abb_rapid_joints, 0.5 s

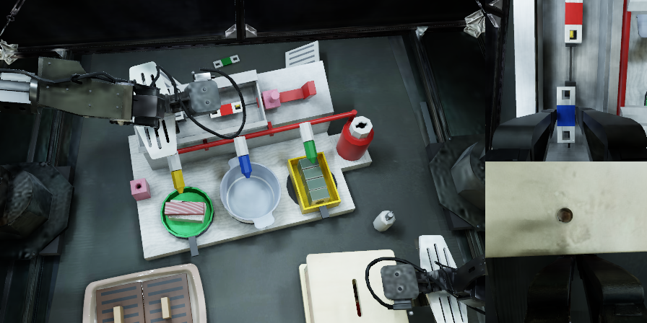R joints 53 -6 45 -20 43 68, -209 -257 60, 1 27 -96, 100 -1 1, 0. L joints 3 -7 26 29 65 -18, 113 149 169, 44 -12 -89, -89 -18 -41, 20. Camera -283 18 805, 42 0 -91, -5 -100 -2
T_ROB_R: MoveAbsJ [52.7,-6.1,44.7,-20.0,43.0,68.4], vmax, fine, tool0;
T_ROB_R: g_MoveTo 0.0;
T_ROB_L: MoveAbsJ [3.0,-6.7,25.6,28.6,64.8,-17.6], vmax, fine, tool0;
T_ROB_L: g_MoveTo 19.5;

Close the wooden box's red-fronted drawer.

T_ROB_R: MoveAbsJ [55.7,-8.3,45.2,-19.8,45.3,69.5], vmax, fine, tool0;
T_ROB_L: MoveAbsJ [3.1,-6.2,25.6,28.9,64.8,-17.7], vmax, fine, tool0;
T_ROB_L: g_MoveTo 0.0;
